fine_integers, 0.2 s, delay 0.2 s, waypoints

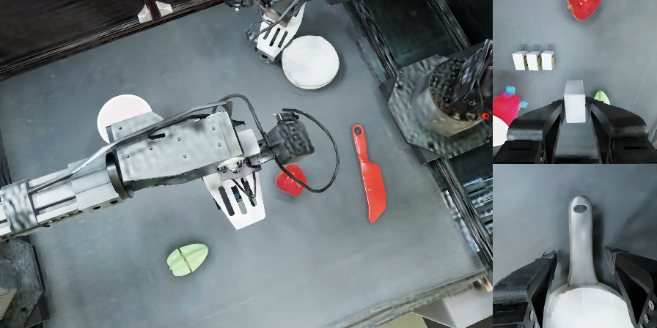R 260 -208 21, 16 14 -98, 66 -75 0, 50. L -12 -1 171, 0 3 -100, -100 -2 0, 21. Camera -117 0 724, 22 -8 -97, -37 -93 0
25967,-20813,2060,-28478,-10827,-3049,5001,-1189,-147,17117,-22294,21788,374,2128

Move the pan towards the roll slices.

25773,-21053,1793,-28466,-10909,-2950,4926,9598,6718,19533,-23169,21146,96,532
